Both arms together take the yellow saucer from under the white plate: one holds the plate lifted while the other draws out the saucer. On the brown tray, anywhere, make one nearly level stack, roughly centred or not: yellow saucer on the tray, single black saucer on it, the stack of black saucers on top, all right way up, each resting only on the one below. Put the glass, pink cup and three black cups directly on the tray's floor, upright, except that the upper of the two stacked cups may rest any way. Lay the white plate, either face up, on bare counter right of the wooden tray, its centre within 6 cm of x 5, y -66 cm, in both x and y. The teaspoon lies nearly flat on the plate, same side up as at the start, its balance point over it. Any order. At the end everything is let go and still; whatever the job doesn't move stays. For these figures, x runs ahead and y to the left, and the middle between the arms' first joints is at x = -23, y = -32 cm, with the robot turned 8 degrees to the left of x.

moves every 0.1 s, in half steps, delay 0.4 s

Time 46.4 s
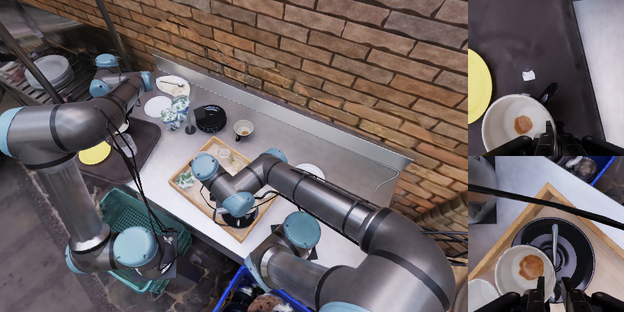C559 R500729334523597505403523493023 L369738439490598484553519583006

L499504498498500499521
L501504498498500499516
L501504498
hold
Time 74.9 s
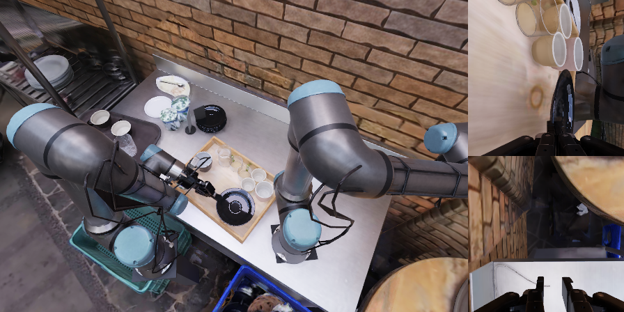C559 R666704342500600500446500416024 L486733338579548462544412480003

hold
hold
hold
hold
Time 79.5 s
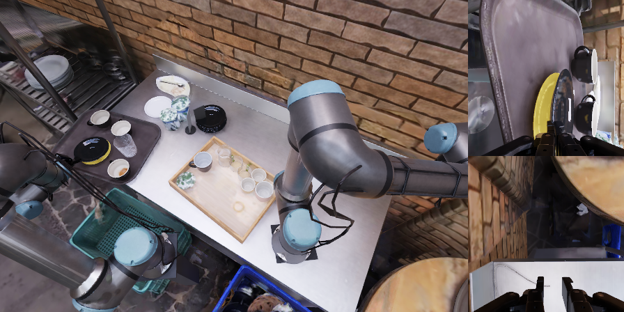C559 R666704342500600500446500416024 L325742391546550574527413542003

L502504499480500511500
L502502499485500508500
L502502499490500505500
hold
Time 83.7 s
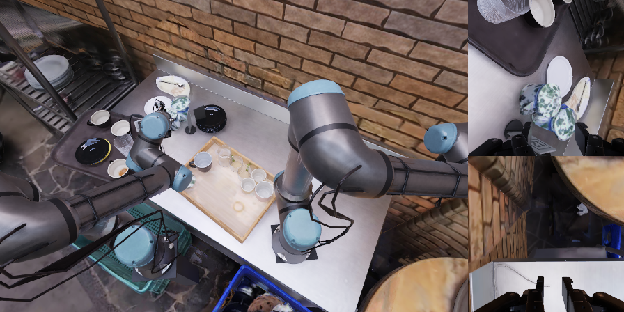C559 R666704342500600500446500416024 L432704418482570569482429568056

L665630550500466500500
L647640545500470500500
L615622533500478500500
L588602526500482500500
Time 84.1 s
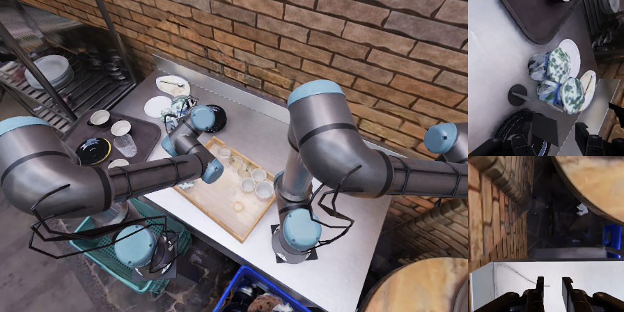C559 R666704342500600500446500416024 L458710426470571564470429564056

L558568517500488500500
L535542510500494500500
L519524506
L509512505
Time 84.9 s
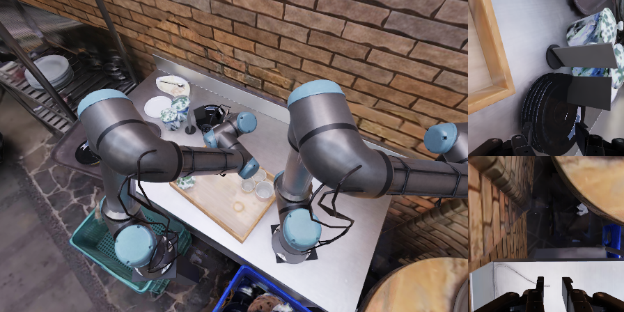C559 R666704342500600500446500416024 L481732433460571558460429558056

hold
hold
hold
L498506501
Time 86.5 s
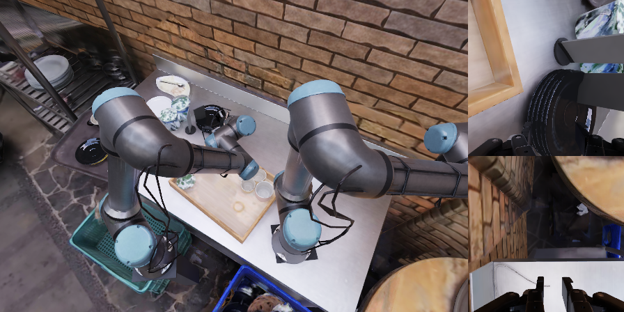C559 R666704342500600500446500416024 L480740436460571558460429558056

L494514507
L497508503500500500460
L499504502500500500460
L500502500500500500460
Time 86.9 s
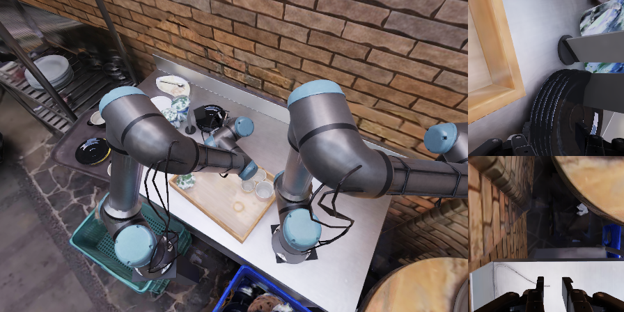C559 R666704342500600500446500416024 L478744438460571558460429558056

hold
L498488499505500504460
L500476500510500507468
L498452499521498514468
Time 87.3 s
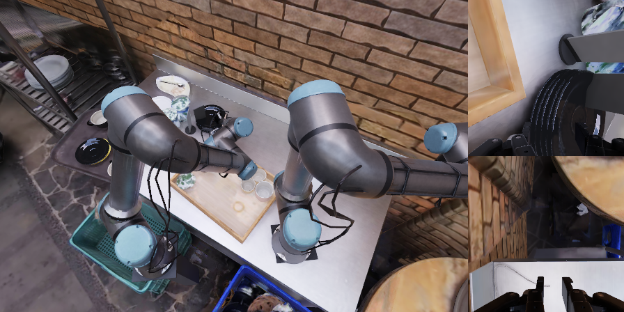C559 R666704342500600500446500416024 L478745438460571558460429558051

L498432499529498521468
L500406500536500525490
L500386500540500528490
L502370501533500522490
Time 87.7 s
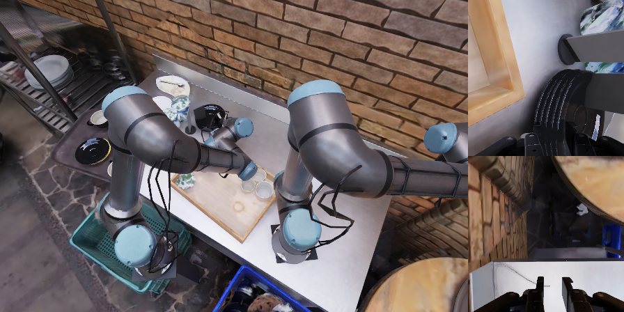C559 R666704342500600500446500416024 L478745439459569559461428557032

L502358501523500515490
L501358498514500508472
L501356498507500504476
L501378498504500501480
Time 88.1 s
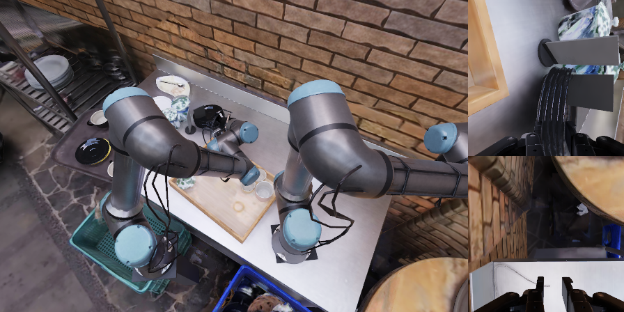C559 R666704342500600500446500416024 L478735439453557567468418547030

L500500500500500500485
L500500500500500500492
L500520500
L498512499
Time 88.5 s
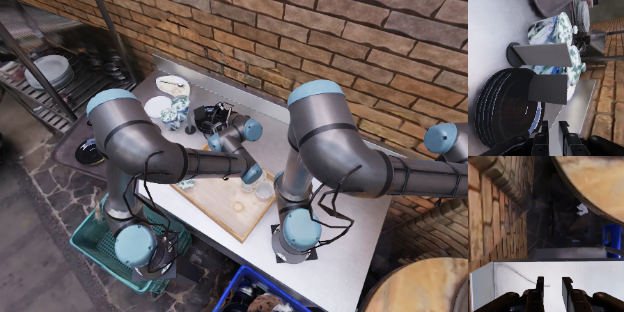C559 R666704342500600500446500416024 L478719439450549571472413540012

L498504499
hold
hold
hold
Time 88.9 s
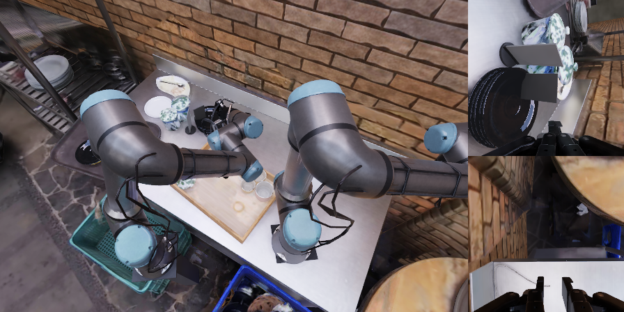C559 R666704342500600500446500416024 L478716439450549572472413540000

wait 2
L502516492493500496540
L506530487488500492540
L515564475474500482540
L523592463462500472540
L525594464462500472540
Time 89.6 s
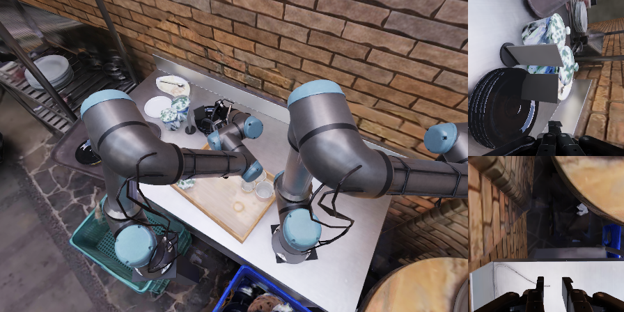C559 R666704342500600500446500416024 L478717439450549572472413540000

L525588465464500473529
L517562476474500482515
L513538485485500487515
L509520492492500493510
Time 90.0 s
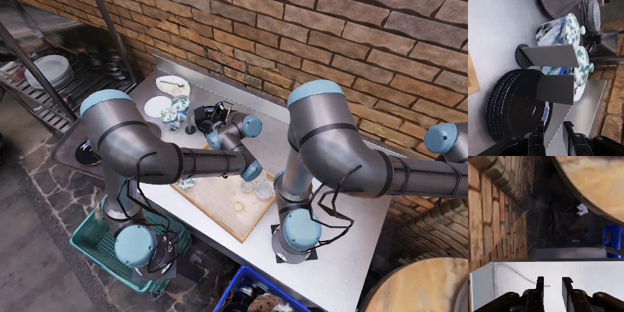C559 R666704342500600500446500416024 L480725436454560565466420550041

L505508497
L504502499
hold
hold
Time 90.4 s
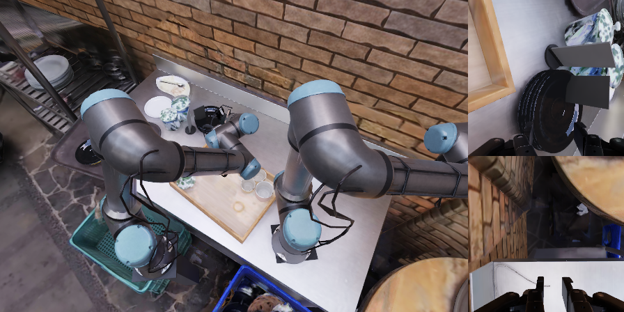C559 R666704342500600500446500416024 L481732433459570559461428557054

hold
hold
hold
hold
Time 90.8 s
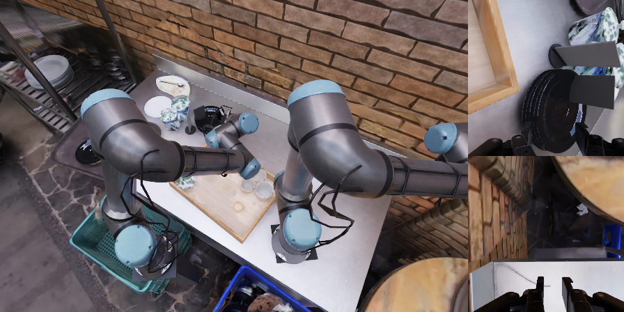C559 R666704342500600500446500416024 L482733432459571558460429558056

L497508503
L494518505
L491530508
L487540509
L485550510
L483554510
L482552511
L483548514
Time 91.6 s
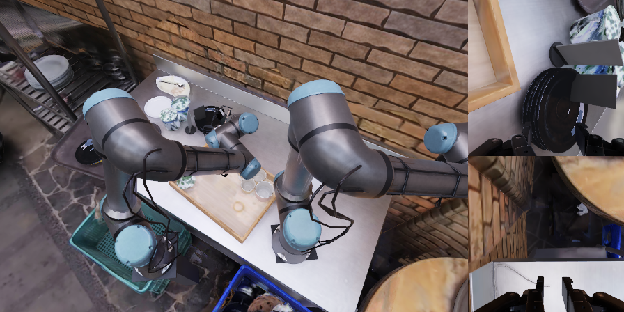C559 R666704342500600500446500416024 L482735433460571558460429558056

L483540514
L485534516
L485528515
L485524515
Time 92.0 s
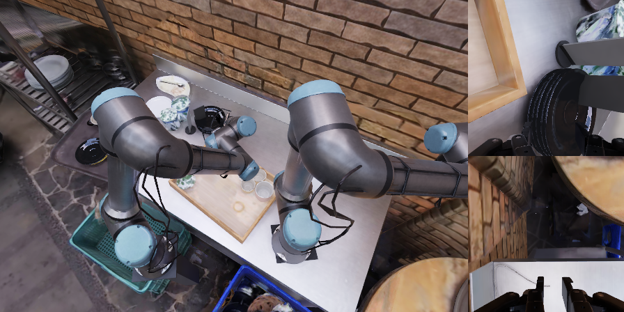C559 R666704342500600500446500416024 L480740434459571558460429558056

L488518511
L493512508
L496506505500500500460
L499502502500500500460
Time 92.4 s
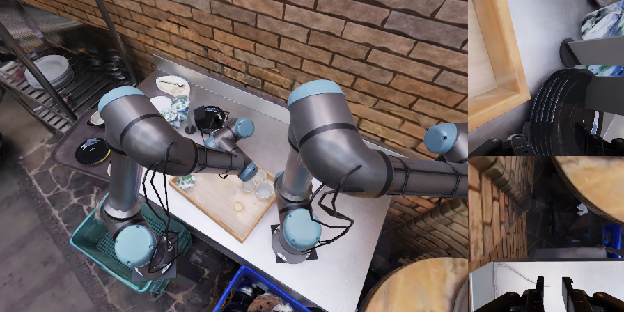C559 R666704342500600500446500416024 L478744436459571558460429558056

L500500500500500500460
hold
L500492500505500504460
L500482500508500507466
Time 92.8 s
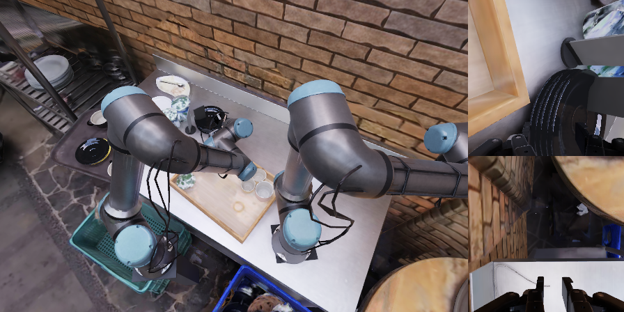C559 R666704342500600500446500416024 L477746437459571558460429558056

L500470500516500511466
L498460499521500514466
L498448499528500519490
L500438500532500520490
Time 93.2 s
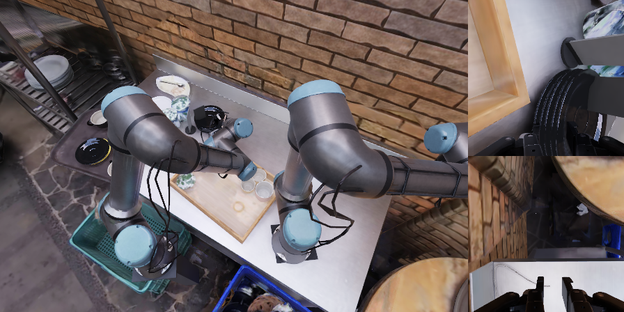C559 R666704342500600500446500416024 L477746437459570558460429558035

L500436500532500520490
L500438500532500520490
L500452500523500515490
L500466500516502511490
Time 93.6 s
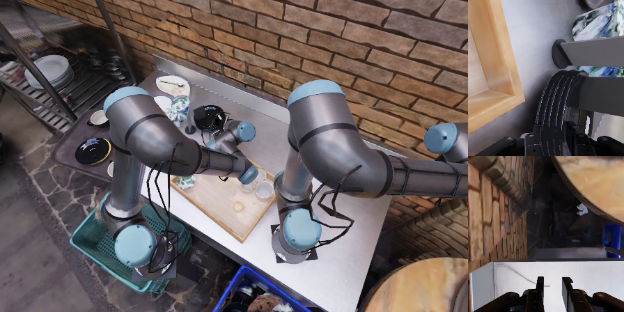C559 R666704342500600500446500416024 L477742437455563563464423552032

L502478501509502505490
L502486501505500504490
L500490500
L500492500
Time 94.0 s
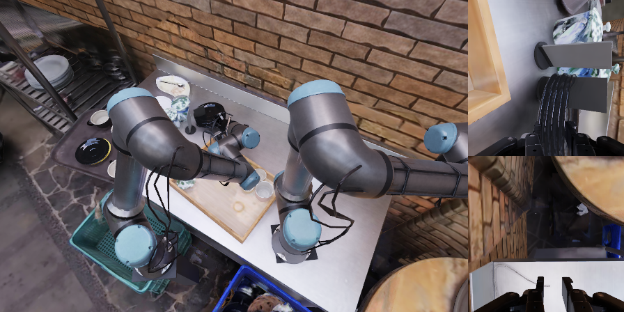C559 R666704342500600500446500416024 L477736437451552570471414543032

L501492502
L501494502
L501496502
hold
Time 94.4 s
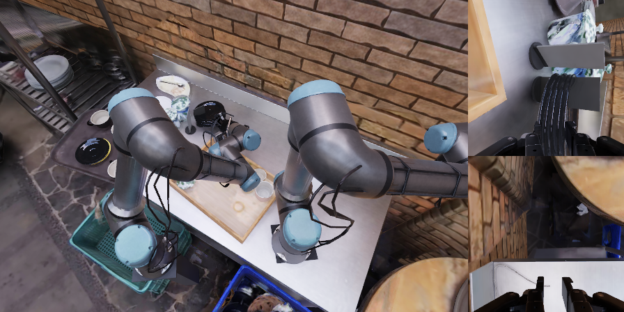C559 R666704342500600500446500416024 L477734437450549571473413541032

hold
hold
hold
L500490500
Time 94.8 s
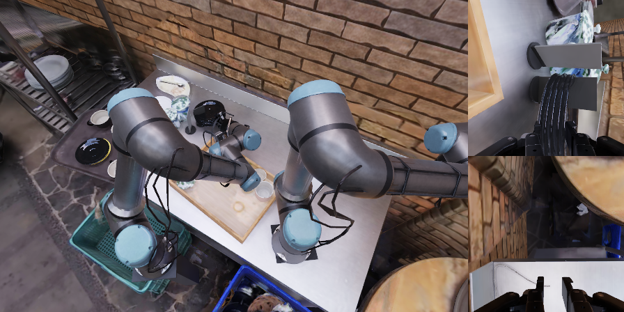C559 R666704342500600500446500416024 L477733437449548572473412540032

L500478500
L500450500
L499426498
L499406498
L499394498
L500390500
L500388500
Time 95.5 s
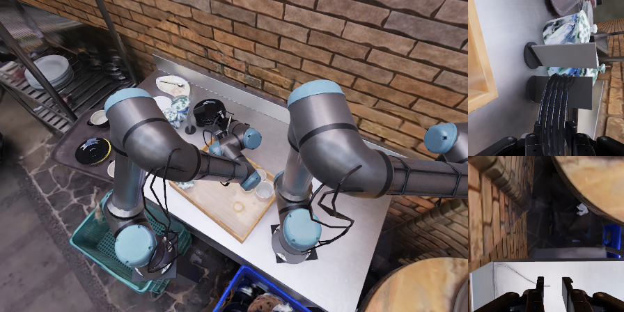C559 R666704342500600500446500416024 L477731438450548572473412540032

L500402500
L500416500
L498442499
L498464499
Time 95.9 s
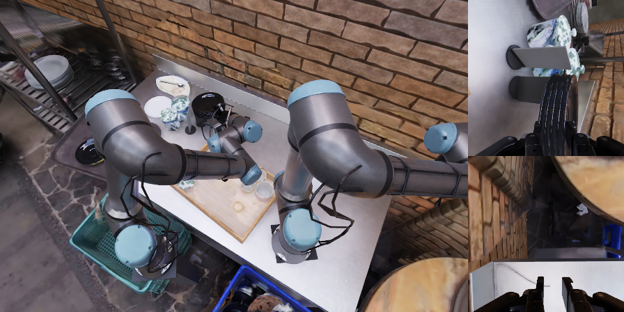C559 R666704342500600500446500416024 L477719438449548572473412540032

L498480499
L501492498
L501496498
hold
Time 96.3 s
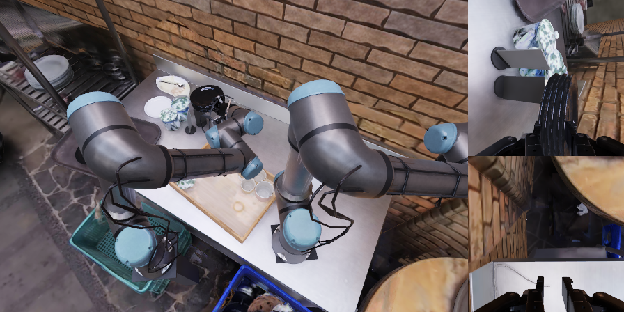C559 R666704342500600500446500416024 L477708438450548572473412540032

hold
hold
hold
hold
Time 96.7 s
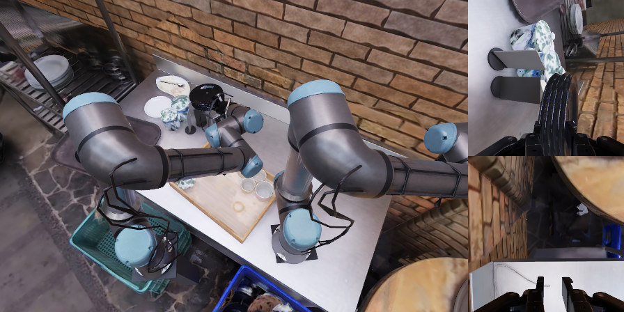C559 R666704342500600500446500416024 L477706438449548571473412540032

R492502500 L490498497500504500490
R483504501 L480496496
R457508504 L453486489502512501490
R433512508 L426478481502516501490
R394520513 L388470470502524501490
R365526515 L355462460504530501490
R334534519 L325464449504538501490
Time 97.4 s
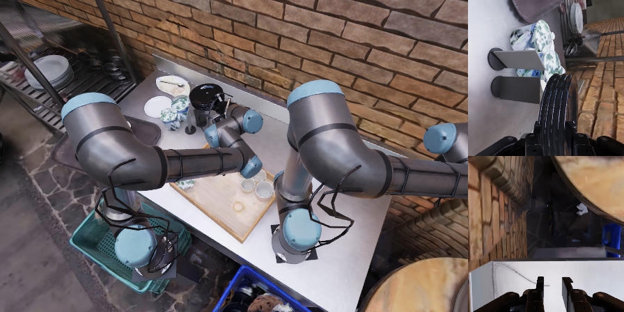C559 R665704342500600500446500416024 L477706437450548572473413540032

R313538521 L304470443503542503490
R298542523 L289476437503546503490
R289544522 L282480435505548504490
R285546523 L278484432506548502490
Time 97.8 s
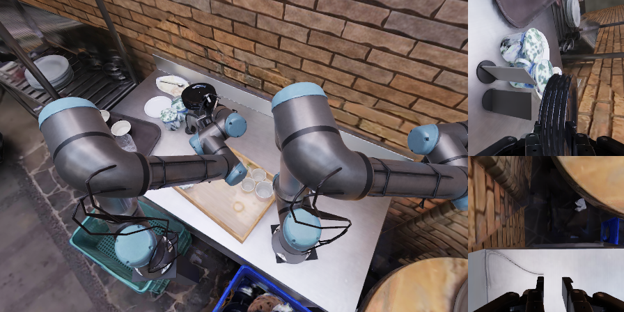C559 R654706343500600500446500416024 L465703434457548576477412542032

R283546523498500501500 L278488432508548502490
R283546523 L279490430508550502490
R283546523 L281490430510550503490
R284546521 L281494428510550503490
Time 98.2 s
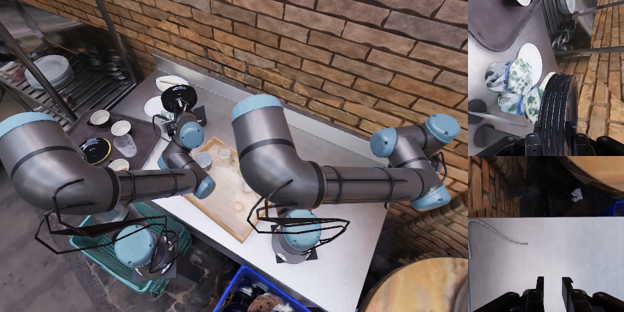C559 R631711346500600500446500416024 L441700428472548583485412545032

R284546521 L282496426510550503490
R284546521 L282504426510550503490
R284546521 L282510426508550500490
R284546519 L282518426508548500490
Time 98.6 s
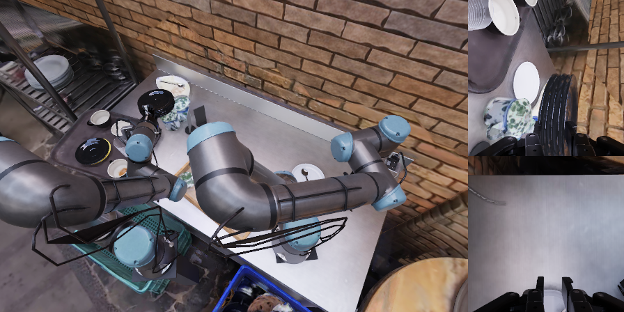C559 R601717349500600499446499416024 L410700419491546588495411546032

R284546519 L280528426509548498490
R291544518 L280542424509548498490
R299542517 L282554424509548498490
R323536513 L288568426509546496490
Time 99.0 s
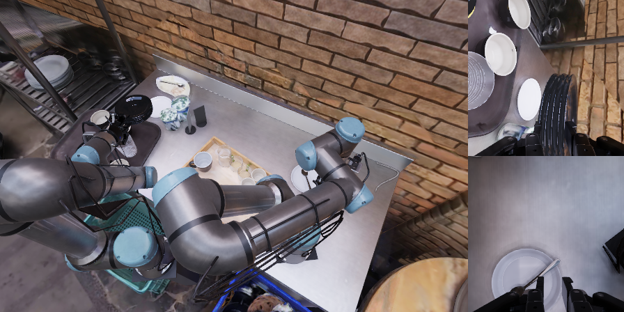C559 R578721352500600499446499416024 L388701413507545589503411545032

R347532512 L291580429509544496490
R381526507 L301586432507542496490
R411520505 L308592436507540496490
R443514502 L343598446502534499490
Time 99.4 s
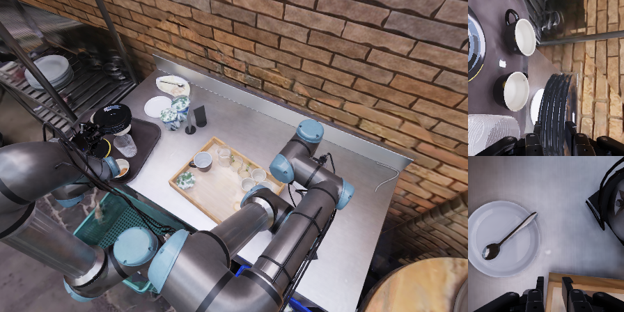C559 R553726355500600499446499416024 L362706405525544586513410542032

R466508501 L375602458498526499490
R483504501 L417600470495518503490
R492502500 L451598482490510505490
R496502501 L474584488492506506490
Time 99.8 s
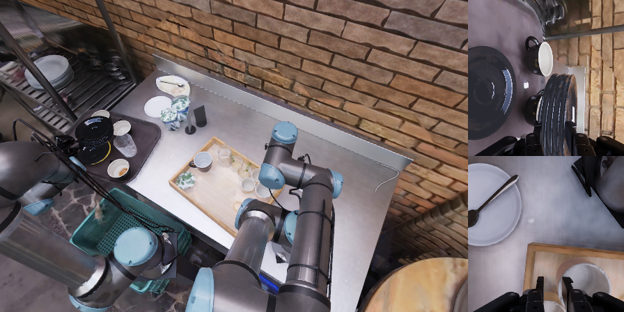C559 R538730356500600499446499416024 L338717397541542581519409538032

L488570492493502504490
L495554496
L499542498
L498528499
